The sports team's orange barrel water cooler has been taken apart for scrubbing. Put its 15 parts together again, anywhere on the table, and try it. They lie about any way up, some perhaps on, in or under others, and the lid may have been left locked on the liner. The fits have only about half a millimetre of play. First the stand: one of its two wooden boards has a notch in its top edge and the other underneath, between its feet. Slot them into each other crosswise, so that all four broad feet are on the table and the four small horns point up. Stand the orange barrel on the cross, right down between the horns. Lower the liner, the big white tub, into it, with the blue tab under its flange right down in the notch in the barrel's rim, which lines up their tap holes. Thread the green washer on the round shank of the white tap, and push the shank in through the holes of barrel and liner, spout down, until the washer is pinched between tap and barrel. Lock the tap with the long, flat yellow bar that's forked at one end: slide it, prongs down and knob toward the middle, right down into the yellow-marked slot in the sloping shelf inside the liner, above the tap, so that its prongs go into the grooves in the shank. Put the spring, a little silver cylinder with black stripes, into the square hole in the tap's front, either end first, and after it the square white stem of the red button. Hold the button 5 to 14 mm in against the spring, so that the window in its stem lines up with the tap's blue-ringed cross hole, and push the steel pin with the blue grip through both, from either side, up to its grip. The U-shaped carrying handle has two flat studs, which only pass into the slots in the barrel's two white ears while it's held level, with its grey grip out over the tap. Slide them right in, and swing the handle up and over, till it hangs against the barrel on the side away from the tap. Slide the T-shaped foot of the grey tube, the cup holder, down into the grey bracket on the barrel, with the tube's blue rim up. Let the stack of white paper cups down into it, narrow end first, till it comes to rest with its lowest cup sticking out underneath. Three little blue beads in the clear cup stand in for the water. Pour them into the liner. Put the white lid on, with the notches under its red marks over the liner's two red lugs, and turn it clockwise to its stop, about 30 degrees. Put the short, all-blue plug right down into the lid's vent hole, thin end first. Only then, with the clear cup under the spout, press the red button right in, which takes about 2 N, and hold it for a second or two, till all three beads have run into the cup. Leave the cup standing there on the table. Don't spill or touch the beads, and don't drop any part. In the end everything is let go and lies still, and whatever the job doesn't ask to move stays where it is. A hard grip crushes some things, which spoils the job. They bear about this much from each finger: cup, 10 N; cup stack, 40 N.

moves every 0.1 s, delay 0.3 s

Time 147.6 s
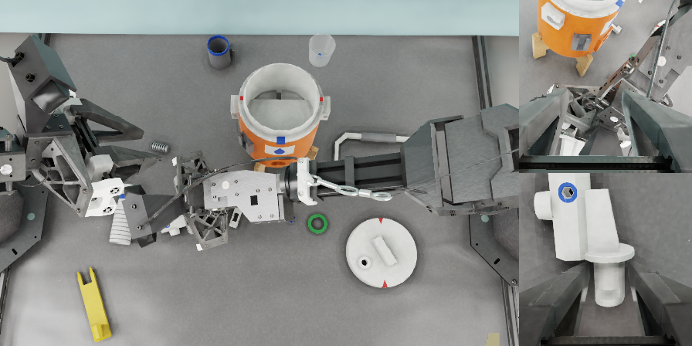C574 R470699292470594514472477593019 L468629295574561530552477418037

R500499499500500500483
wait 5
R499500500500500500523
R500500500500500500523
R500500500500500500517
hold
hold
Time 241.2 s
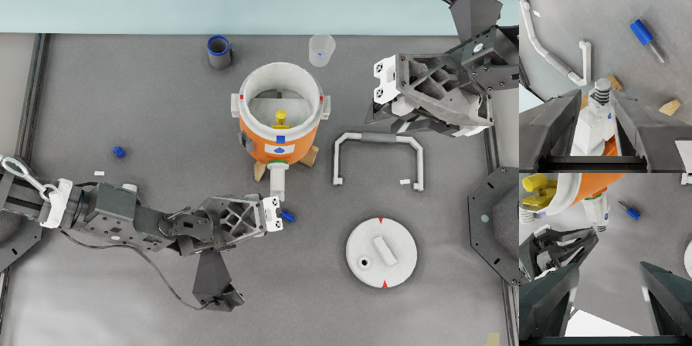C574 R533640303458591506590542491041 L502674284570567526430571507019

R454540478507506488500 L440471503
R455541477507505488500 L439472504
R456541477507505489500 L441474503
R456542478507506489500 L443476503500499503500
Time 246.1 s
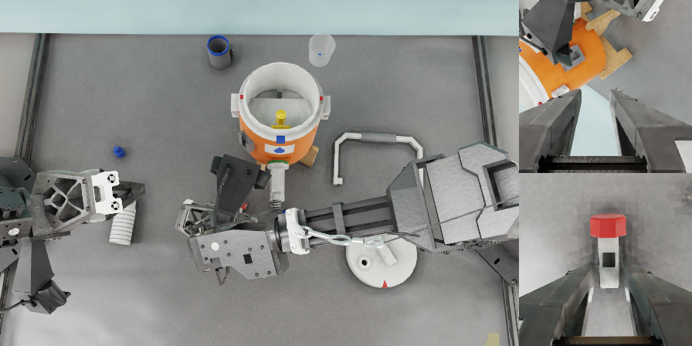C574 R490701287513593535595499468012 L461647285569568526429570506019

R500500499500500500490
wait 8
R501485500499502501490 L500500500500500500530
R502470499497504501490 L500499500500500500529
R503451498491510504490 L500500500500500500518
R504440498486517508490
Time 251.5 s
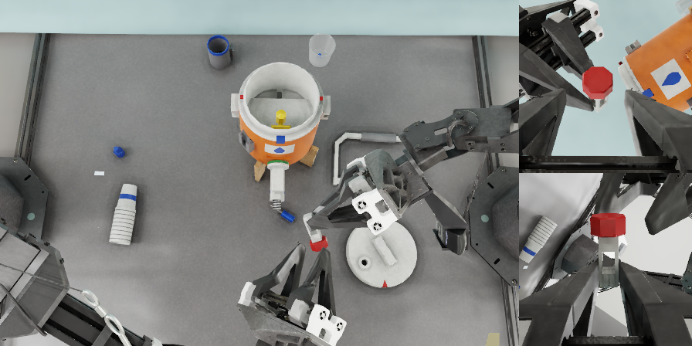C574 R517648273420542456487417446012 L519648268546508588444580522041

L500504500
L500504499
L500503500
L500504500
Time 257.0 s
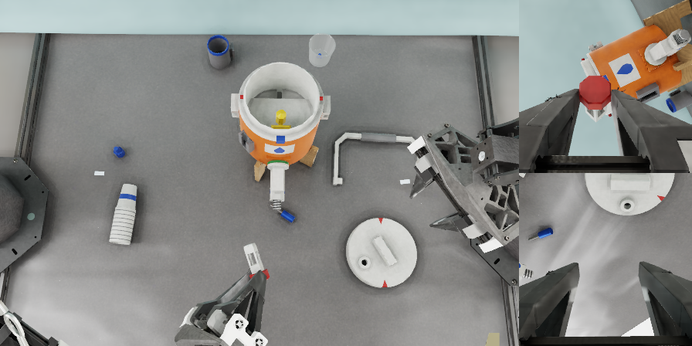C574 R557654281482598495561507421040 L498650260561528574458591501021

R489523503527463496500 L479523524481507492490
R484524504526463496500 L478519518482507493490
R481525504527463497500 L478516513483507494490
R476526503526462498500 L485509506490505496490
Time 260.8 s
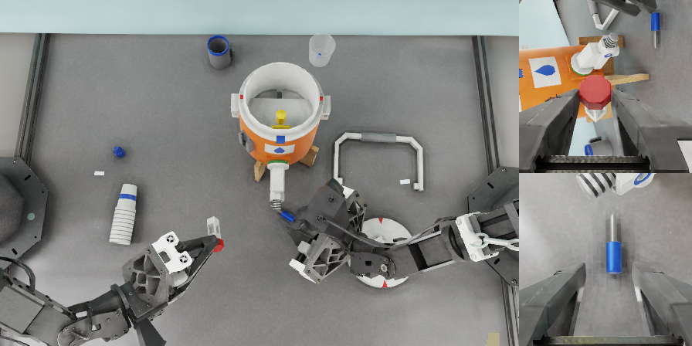C574 R512697287441569541557499582031 L485662270576541550470591471021

R500506503
R502506503
R501505503
R501505503
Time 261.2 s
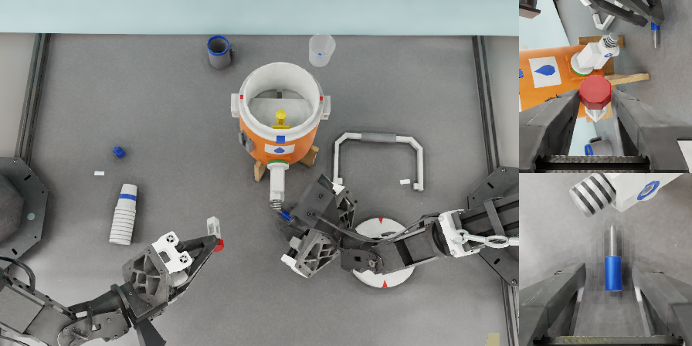C574 R511698288441569541557499582031 L485662270576541550470591471021

R501505503
R501504502
R501503502
R501501501
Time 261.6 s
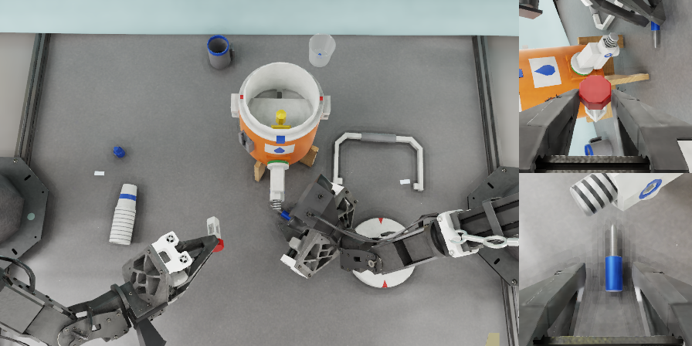C574 R511699288442570541557499582031 L485662270576541550470591471021

hold
hold
R501500500500500500470
R501500499500500500470
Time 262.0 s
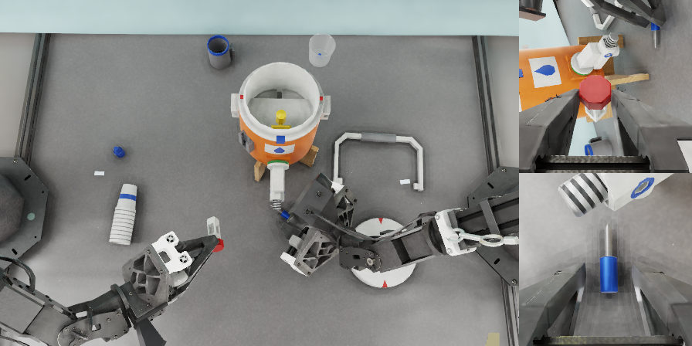C574 R511700289442570541557499582031 L485662270576541550470591471021

R501500499500500500484
R501500500500500500490
R500500499500500500490
R501500500500500500491
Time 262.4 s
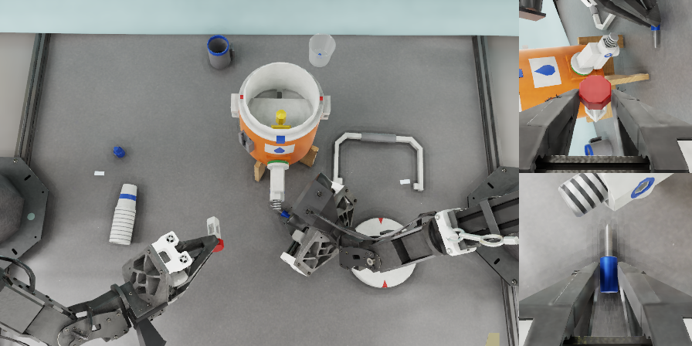C574 R511700289442570541557499582011 L485662270576541550470591471021

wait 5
R501488500502498499491 L510508500503503506490
R503476500503496498491 L520517501507506512490
R506474501507492498491 L528524501509507516490
R509479502511488497491 L531525501509506516490
R511484503513486496491 L531525499508507516490
R510484503514484496491 L531525499509507516490
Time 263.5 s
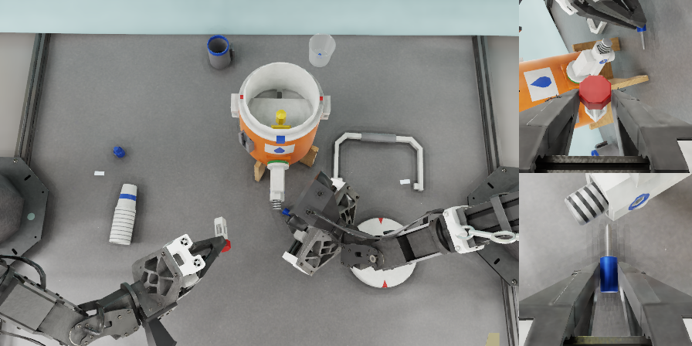C574 R512694289441569542551492585011 L491668271573548549455587483021

R511484504514484496491 L531525500509507516490
R511484504515484496491 L532525500508507516490
R511484505515485496491 L526519506506505513490
R511485505515485495491 L520513513504503508490
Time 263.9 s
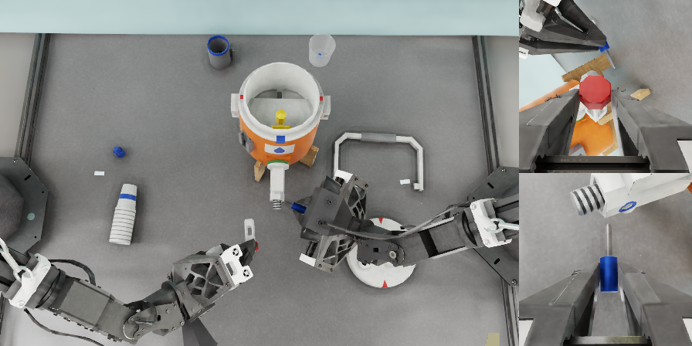C574 R516689290437565542533474591011 L501677271567556549436577500021

R511486505514485495491 L511506510501501504490
R511486506514485496491 L507502504
R503489506511488497491 L504500498
R494492506508492497491 L503500497
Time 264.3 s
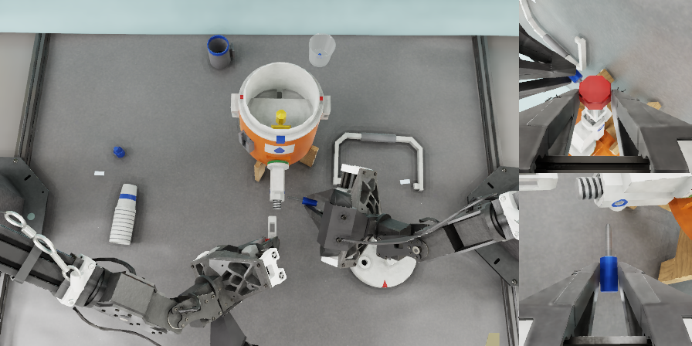C574 R520683291433562541513456589011 L506681275562560550428569506021

R494496504505496498491 L503499497
R495497502 L503499497
R495497501 L503499497
R495497500 L502499498
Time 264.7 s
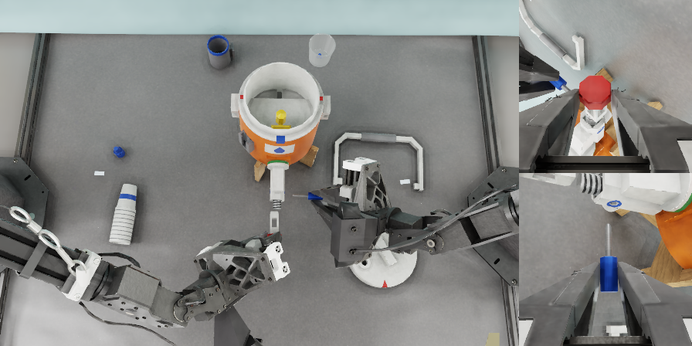C574 R520682292431561540503447585011 L507681275562560550428570505021

R495497501
R495497501
R496498501
hold
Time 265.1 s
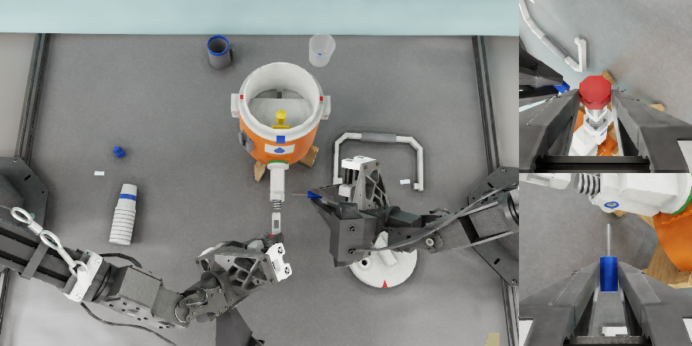C574 R520681292431560540503447585011 L507681275562560549428570505021

hold
hold
hold
hold
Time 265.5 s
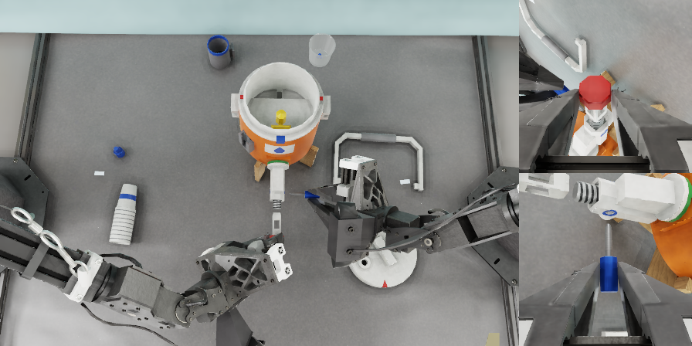C574 R519681292431560540503447585011 L507681274563560549429570506021

hold
L500500503
L500501506500501499490
L500500506
L498501510
L497500513
L497500513
L498498512
L497497512
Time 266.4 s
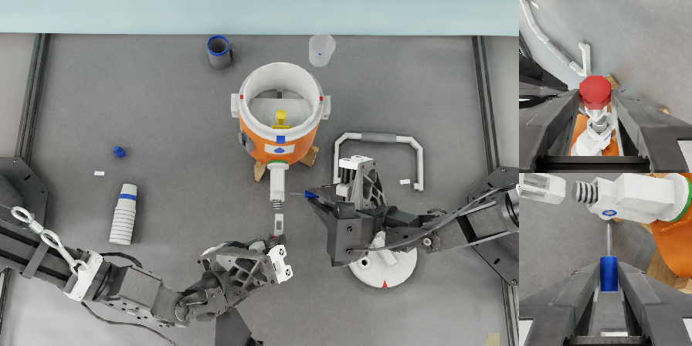C574 R519681292431560540503447585011 L508682275564560548429570508021

L497497510
L497496509
L497495507
L497495506
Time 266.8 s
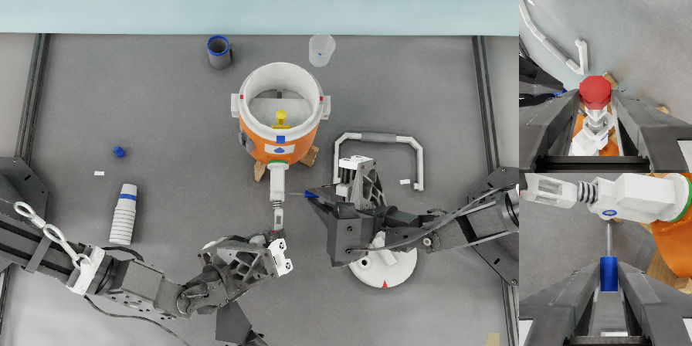C574 R519681292431560540503447585011 L508683277564560548429570508021

L497495506
L497495507
L498496505
L499497503
hold
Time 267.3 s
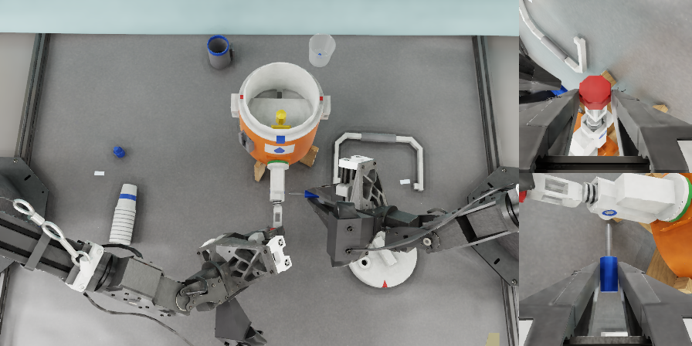C574 R519681292431560540503447585011 L507682278564560548429570507021

hold
hold
hold
hold
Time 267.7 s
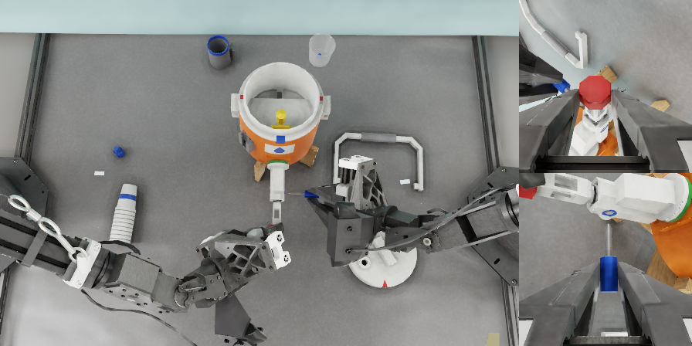C574 R519681292431560540503447585011 L507681280564560549429570506021

L501500504
L501500509
L500500513
L500499514
L501499509
L501500507
L500500506
L500501508
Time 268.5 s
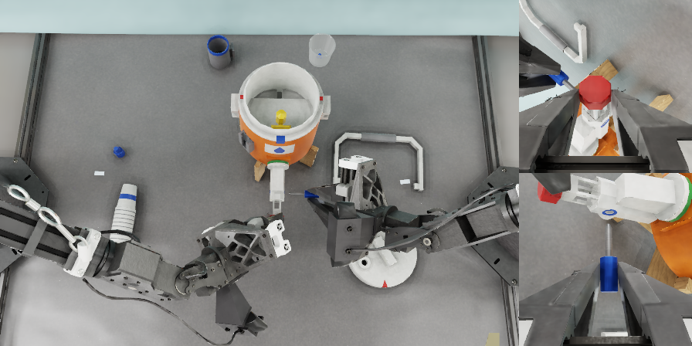C574 R519681292431560540503447585011 L507681284564560549429570506021

L500501506
L500500507
L500500508
L500500508
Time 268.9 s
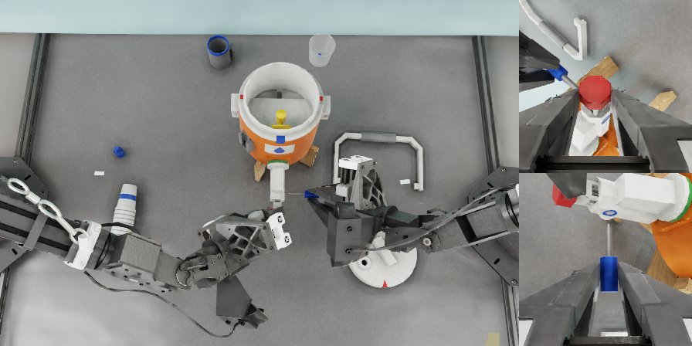C574 R519681292431560540503447585011 L508681285564560548429570506021

L500500506
L500500503
L500501503
L500500503
